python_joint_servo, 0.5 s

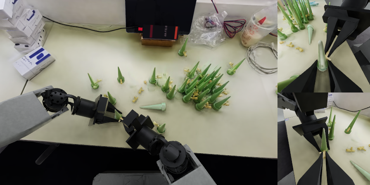R joints 21 -16 24 108 5 -16 23, 388 19 35, 58 68 -44, 76 -65 0, 8. L joints 21 46 -61 -91 18 -5 49, 407 43 15, -12 -85 -51, -99 15 -2, 28. Camera 263 -30 530, 43 -1 -91, -1 -100 0
right.servo_j([0.374, -0.283, 0.415, 1.885, 0.090, -0.278, 0.410])
right.gripper.move(0.008)
left.servo_j([0.371, 0.803, -1.058, -1.591, 0.322, -0.080, 0.852])
left.gripper.move(0.028)

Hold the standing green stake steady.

right.servo_j([0.384, -0.290, 0.413, 1.890, 0.087, -0.269, 0.402])
right.gripper.move(0.047)
left.servo_j([0.372, 0.799, -1.062, -1.590, 0.325, -0.083, 0.867])
left.gripper.move(0.000)
